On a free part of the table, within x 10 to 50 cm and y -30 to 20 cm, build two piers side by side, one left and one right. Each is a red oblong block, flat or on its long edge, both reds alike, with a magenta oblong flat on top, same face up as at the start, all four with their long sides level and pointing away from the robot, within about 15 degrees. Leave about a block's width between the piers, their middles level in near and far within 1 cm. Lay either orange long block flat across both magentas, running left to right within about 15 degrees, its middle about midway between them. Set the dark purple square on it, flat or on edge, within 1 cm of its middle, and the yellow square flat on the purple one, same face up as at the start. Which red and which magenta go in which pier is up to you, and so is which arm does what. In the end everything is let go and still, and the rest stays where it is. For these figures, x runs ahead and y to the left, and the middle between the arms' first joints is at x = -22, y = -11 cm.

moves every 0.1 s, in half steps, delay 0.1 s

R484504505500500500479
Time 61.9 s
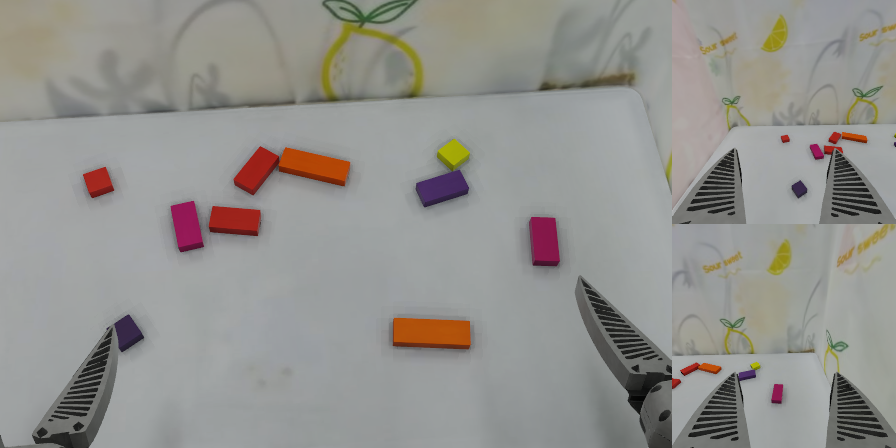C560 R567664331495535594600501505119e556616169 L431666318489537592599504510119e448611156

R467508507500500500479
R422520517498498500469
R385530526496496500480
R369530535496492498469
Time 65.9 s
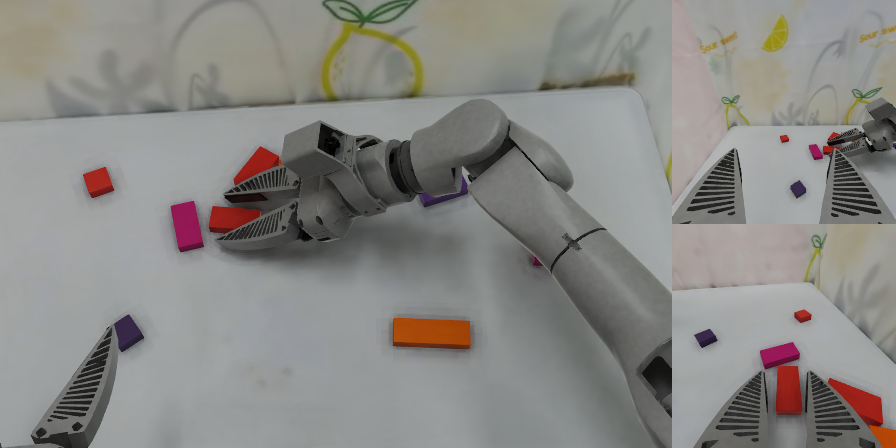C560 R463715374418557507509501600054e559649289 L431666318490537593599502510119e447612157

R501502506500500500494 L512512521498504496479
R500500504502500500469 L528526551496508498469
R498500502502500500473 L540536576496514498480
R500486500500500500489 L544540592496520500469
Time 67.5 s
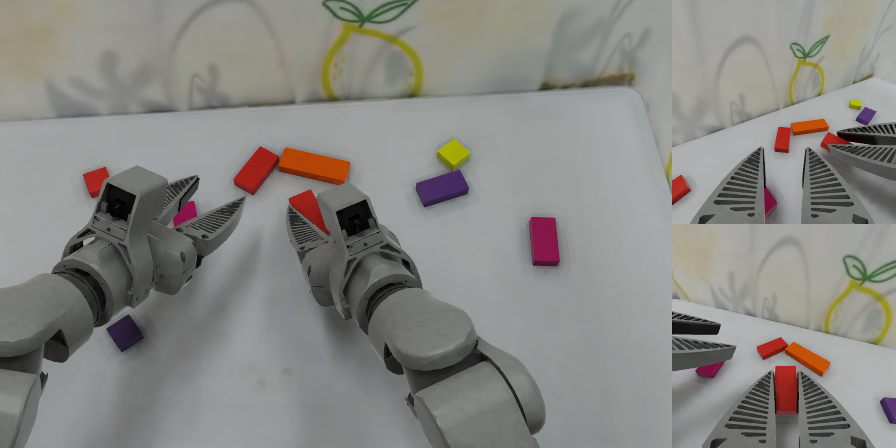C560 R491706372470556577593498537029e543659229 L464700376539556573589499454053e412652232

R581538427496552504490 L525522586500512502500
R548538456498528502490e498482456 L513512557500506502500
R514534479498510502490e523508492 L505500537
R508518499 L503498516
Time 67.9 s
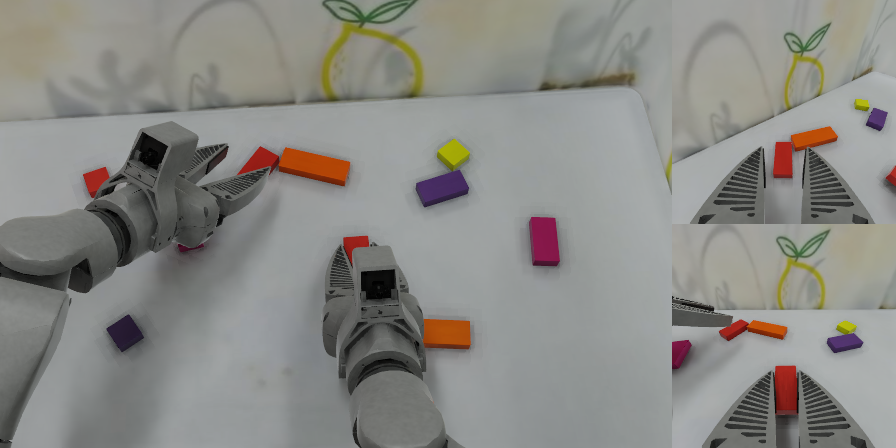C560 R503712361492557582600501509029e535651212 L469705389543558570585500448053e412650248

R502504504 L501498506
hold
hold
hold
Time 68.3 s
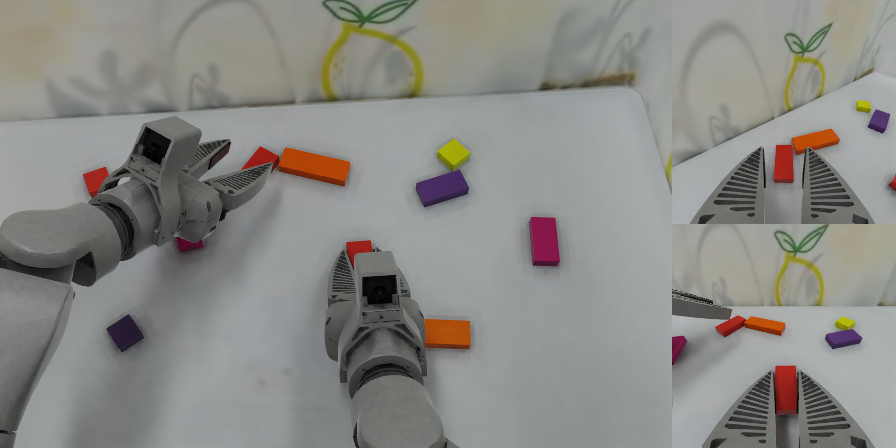C560 R504713361493557582600500508029e537652213 L469705390543557570585500448053e412650250

hold
R500504500 L507520515
R498510500 L514542527500502500500
R498508500 L512548523
Re521512508 L505540516
Re525514508 L503526506
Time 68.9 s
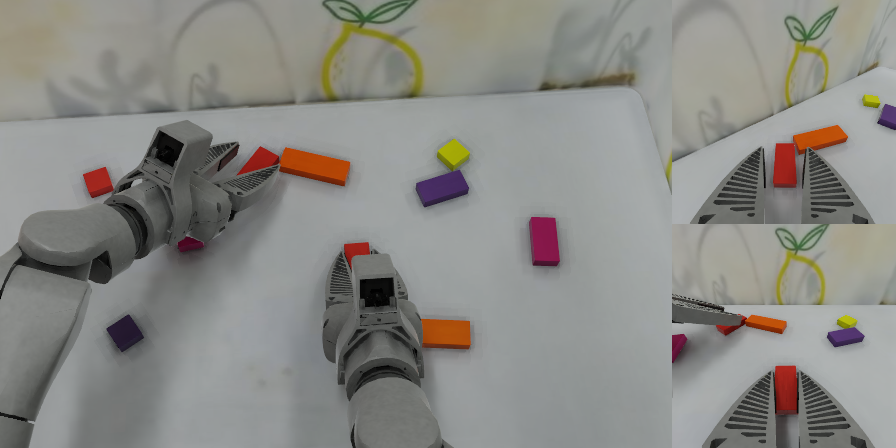C560 R503715361493557582600501508029e538652213 L471713394544557569585500447053e414651254

R504500502 L502510504
R502500500500498498520 L502502502500500500494
R500500498498498500520 L500500500500500500494
R500486498498498500515 L500500500500500500469
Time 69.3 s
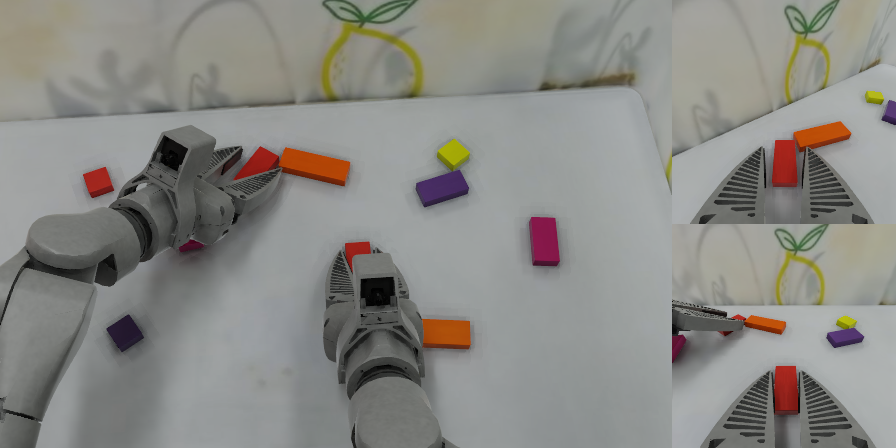C560 R503714361493557582600500509039e541654214 L472715395544557569585500447049e415651254

R502472500 L500500500500500500473
R532452503502502500500e524508498 L500486500500500500489
R566440506e537510495 L500472500500500500492
R602462507504506498500 L513454469500488500492
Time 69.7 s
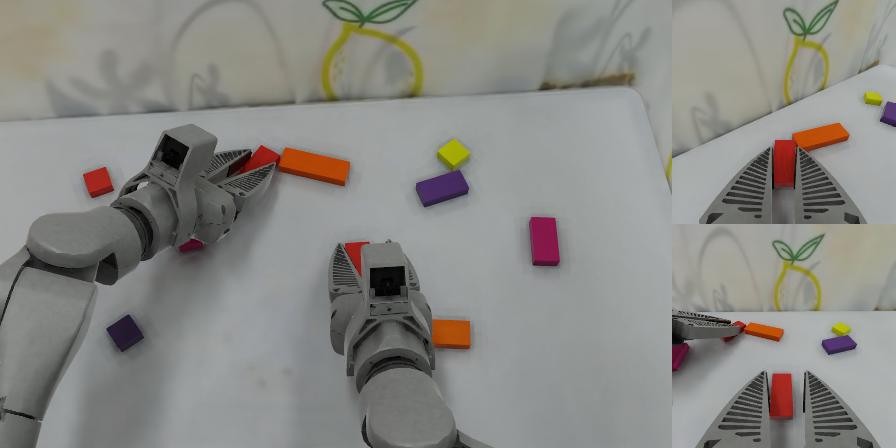C560 R507707362493557582600501508047e543654214 L472714395544557569585500447029e416652253

R616490502504508498500 L527444440500478500492
R618504500506508501505 L551474402498462498490
R618502502506508501505 L554502390498446498490
R618504500506508501505 L569520377497440494490
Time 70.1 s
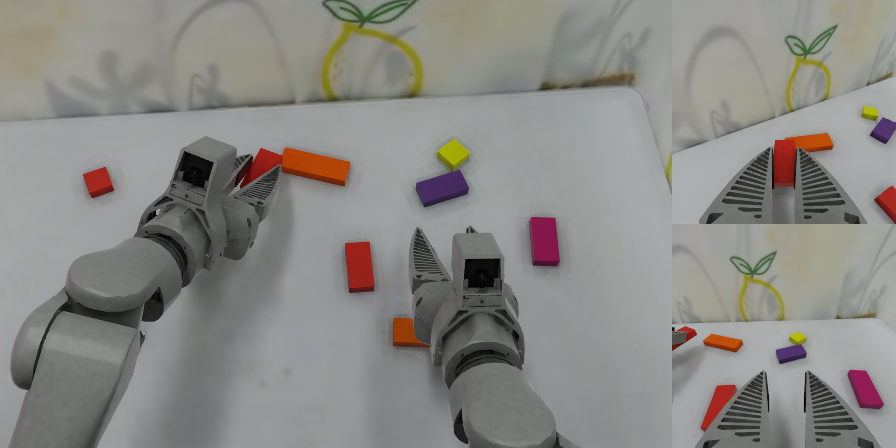C560 R531704364498554584600500502050e551655210 L476705384526557578594503467028e426658240

R616504502506508501500 L565518379497440494490
R604504501504506498500 L555528394497452494490
R592502502502504498500 L548542412499464494490
R560500501 L526544450498482496490
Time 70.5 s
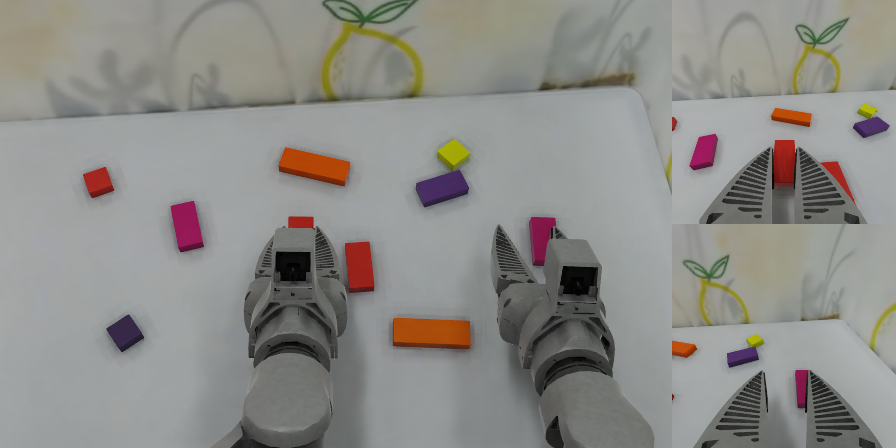C560 R554705365503551586600500497053e557655207 L487708363497556583600501503028e455662218

R532500501 L512534479496494498490
R510500499 L498516498e485504507
R504498498 L498506500e483504507
hold
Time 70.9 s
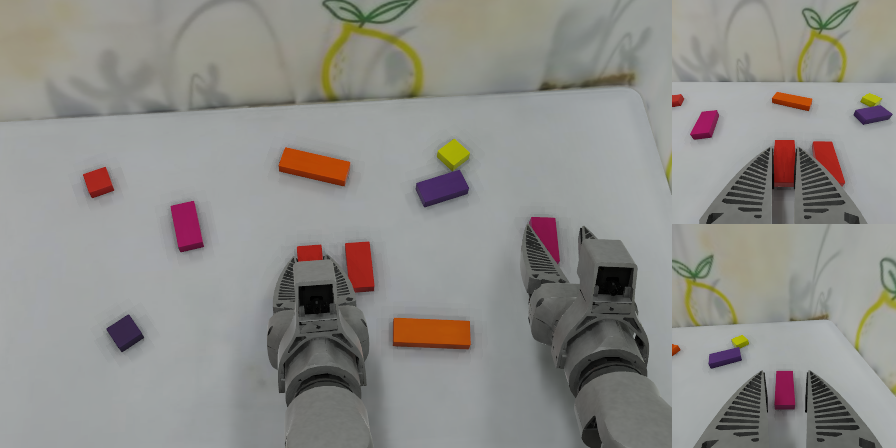C560 R560705365504550586600499496053e560655207 L489713359493558581600500509028e459660214

L504502498
L504504498
L504504498
hold
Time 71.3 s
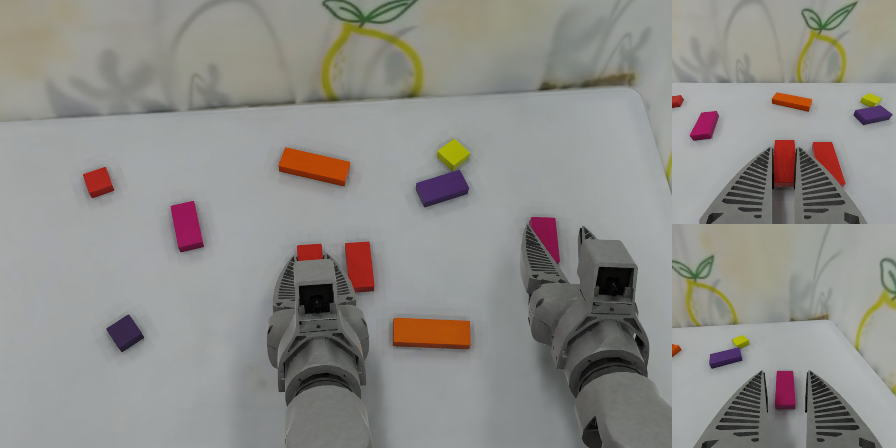C560 R560705365503550586600500496053e560655207 L489713359493557582600500509028e458661214

hold
hold
R501522516 L498504502
R499542532 L494508503
R499544532 L494508503
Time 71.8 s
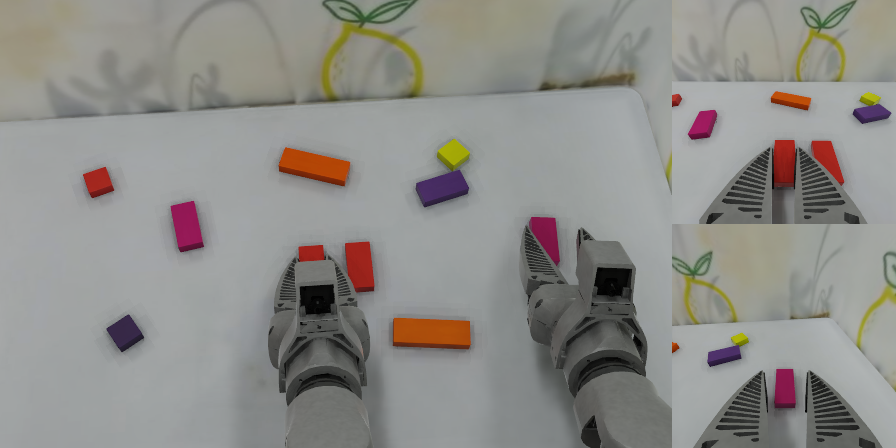C560 R560707365503551586600500496053e560655208 L489714359493558581600500508028e458661214

R500538522 L498504504
R499524512 Le482502504
R499508506 Le480504504
R498498504502500500494 L496500500502502500520
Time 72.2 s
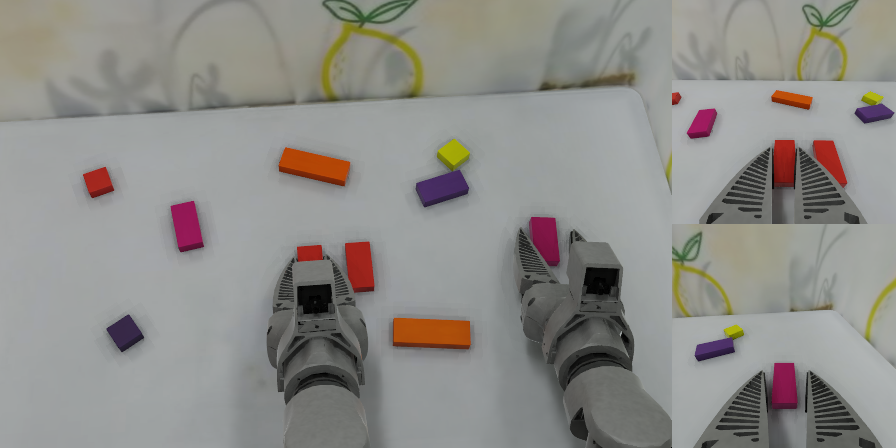C560 R560715369503551586600500496053e560657212 L489715360493558581600500509028e457661215

R498498504502500500494 L498500500502500500520
R498500502502500500469 L496488500500500500515
R498502502500500500473 L496476500
R496486500500500500490 L478452504500498500500
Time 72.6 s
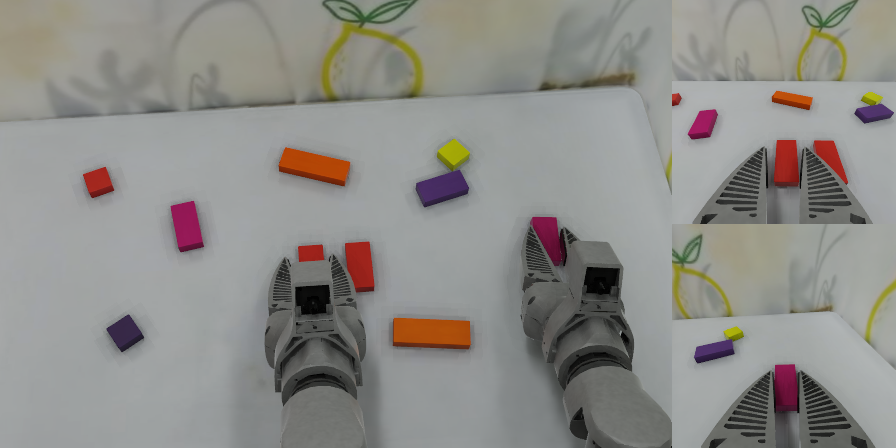C560 R560714370503550587600500496030e560657212 L488714359494558581600500508046e455661215

R496470500500500500492 L457438508502496500500
R464450495500498500492 L425454514502490500500
R431440486500498500492 L408480514500486500500
R399460479500496500490 L408494514500484498505
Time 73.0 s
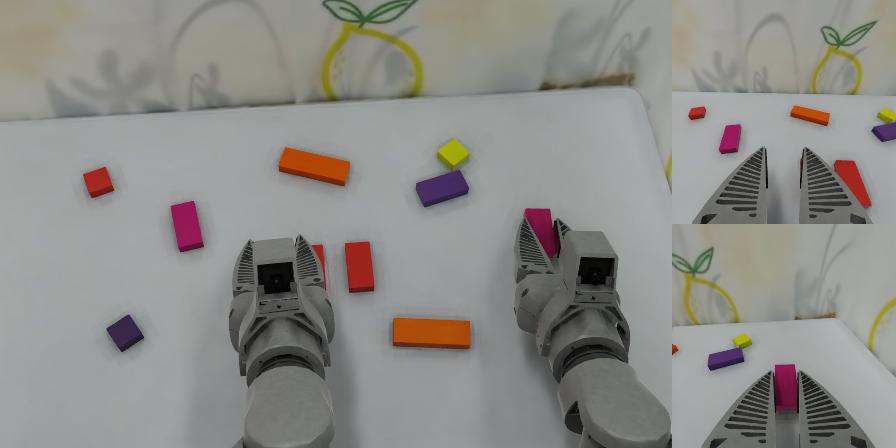C560 R555707369502550587600500497030e558657211 L476705361489557581599501514046e455661215

R388486476500494500490 L410496516502484498505e481502508
R384500476500492500490 L420496515502488498505e477504510
R383502478500492500490 L422492515502490500500
R381500480500492500490 L453494512
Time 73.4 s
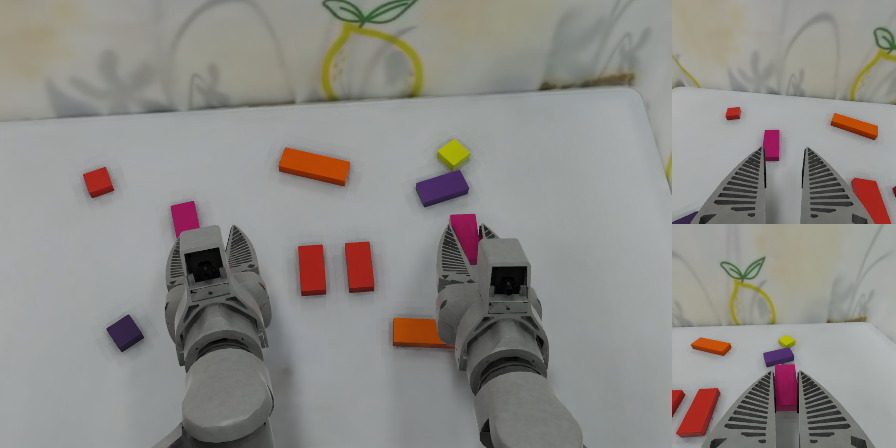C560 R531704364497550586600500503029e553655209 L457705363480557579597500524051e452661216

R381498482502494500490 L479496508
R397510489502496500490 L496496506
R410522496 L500496504
R451524504 L504496502
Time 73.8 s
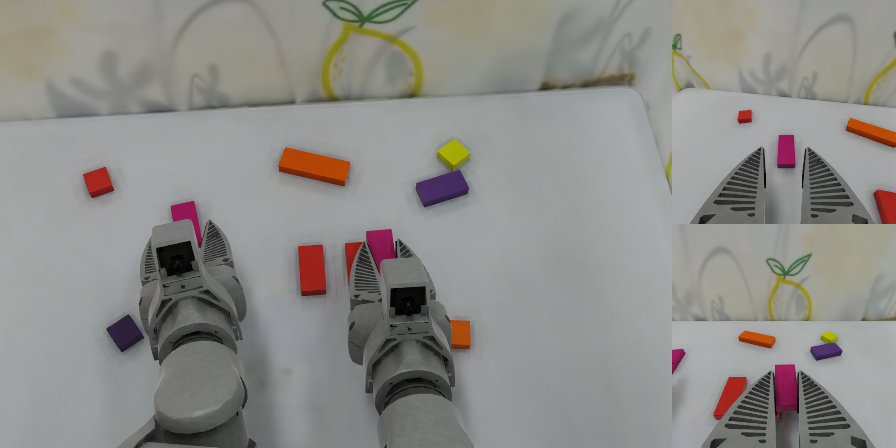C560 R508706360493550586600500508029e547654209 L452705364479557579597500526052e451662217

R481518506 L504498502
R501508506 L504498502
R503502506
R506498504
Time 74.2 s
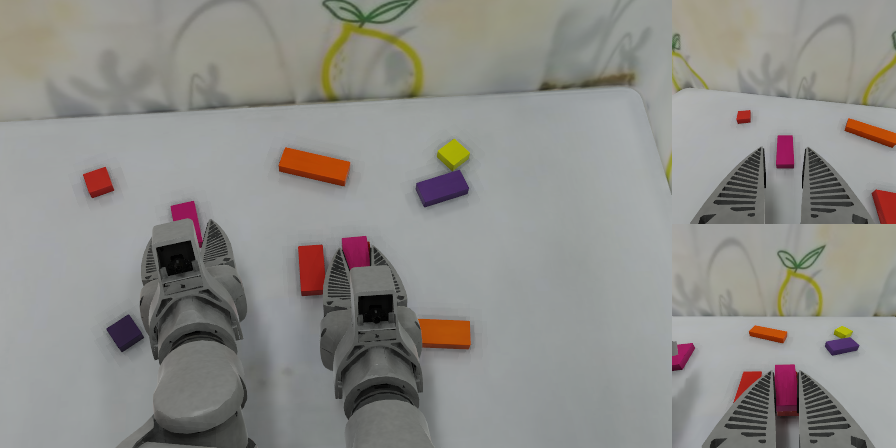C560 R503710360493550586600500508029e545654210 L453705364479557579597500525052e450662217

R506498504
R506498504
R506498504
R504498502
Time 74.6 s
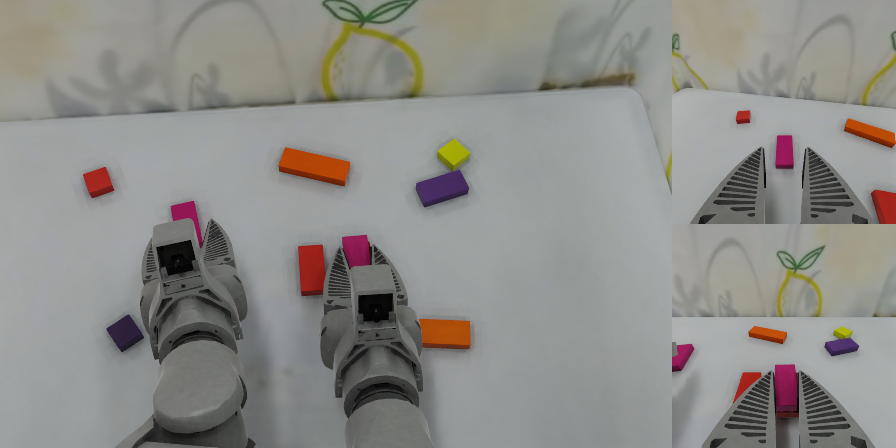C560 R503710360493550586600500508029e544654211 L453705364479557579597500525052e450662217

hold
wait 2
R500504502500498500490 L497522516
R500508502 L491542529
R498508500 L494550526
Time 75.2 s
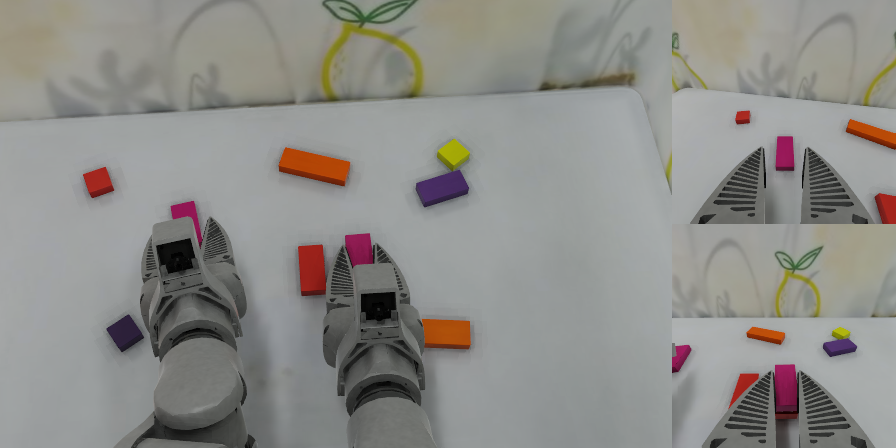C560 R504710361494550587600500508029e545654211 L452707366479557579597500526052e450662218

R496506500 L499546516
R496504500 L501532506
R496504500 L500516502
R496504498500498502520 L500506500500498500495
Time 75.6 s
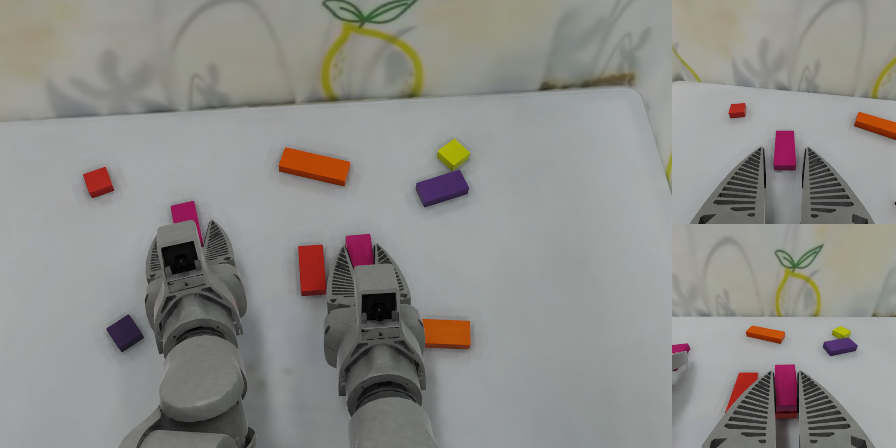C560 R504710361493550587600500508029e545654211 L451714369479557579597500525052e449662220

R496502498500498502520 L502504500500498500495
R498488498500500500515 L502504498498500500469e492500503
R498474498 L504502498498502500472e490500503
R509438493 L502488498500502500489
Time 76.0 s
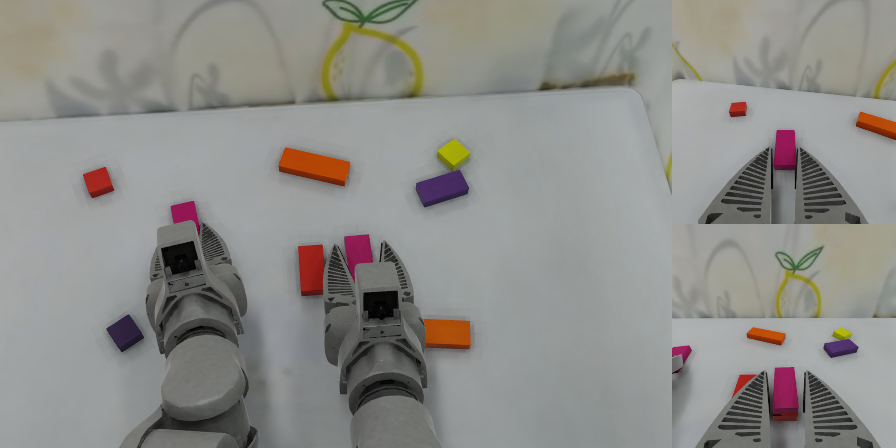C560 R504709361493549587600500508048e545654211 L451715369478557579596500526030e449662220

R523408488 L504474500500500500492
R560424477 L531454485500502500492
R589456465498500500500 L561438473500506500492
R608488457 L584460459498512500490
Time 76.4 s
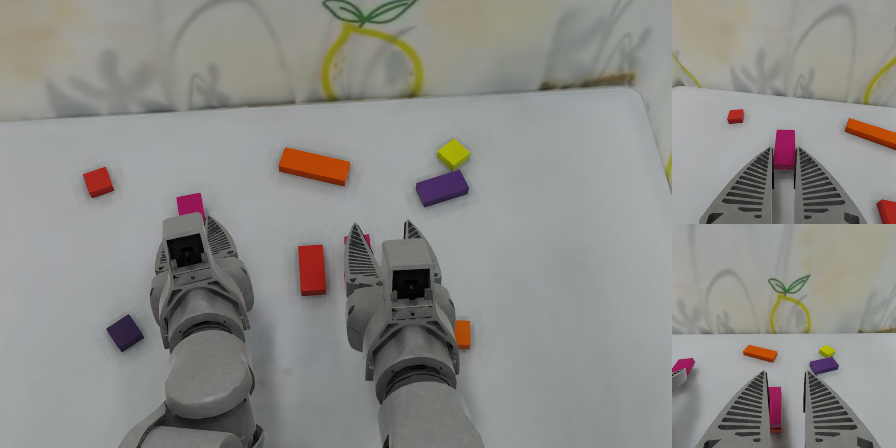C560 R512694359493549587600501508048e548653207 L456707368480557580597499524028e450662220

R608498453496498500500 L597488450498514500490
R608504453 L603506445498516502490
R604504453 L601506446498516502490
R594504456 L588520455498512502490
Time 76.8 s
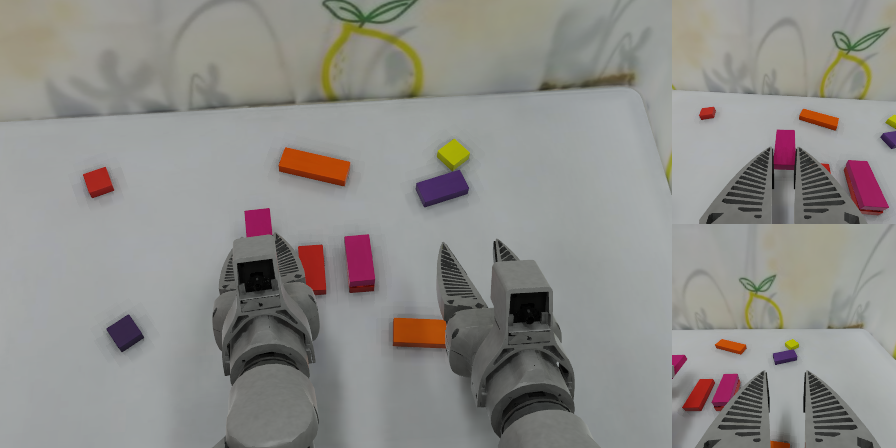C560 R535692352493550586600500507048e559649197 L477704359489557581599499514028e452661215

R584504459 L575532464500508502490
R553504472 L540534479
R526504482 L511530493
R507502491 L496516500
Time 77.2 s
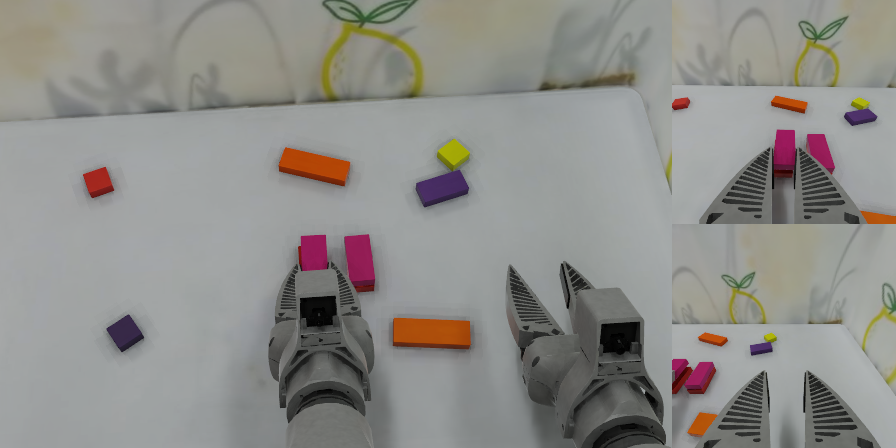C560 R550693346493551586600500508048e566644189 L490708354494557582600499508028e454660212

R500500496 L494508499
L494502499
L494502499
L494502499
L494502499
L494502499
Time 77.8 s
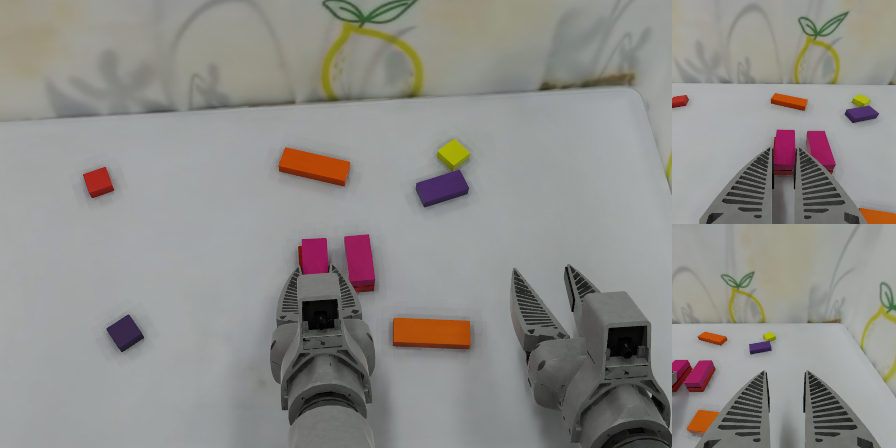C560 R551693346493551586600500508048e566643189 L490710354493557582600499508028e453660212

hold
hold
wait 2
L500506502
L497510506
